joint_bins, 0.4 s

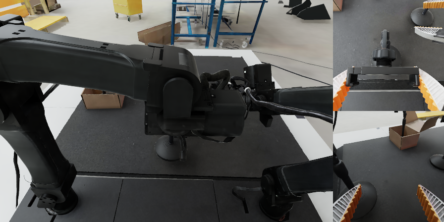R joints 14 66 30 -2 -54 -31, 258 -101 192, 33 87 -36, 93 -36 -2, 73. L joints -88 95 86 -81 -45 -90, 121 -10 247, 70 1 -72, 0 -100 -1, 73. Camera -207 -4 561, 76 2 -65, 2 -100 0

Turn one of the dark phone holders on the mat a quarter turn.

128 128 128 128 128 128 204 128 128 127 128 128 128 163
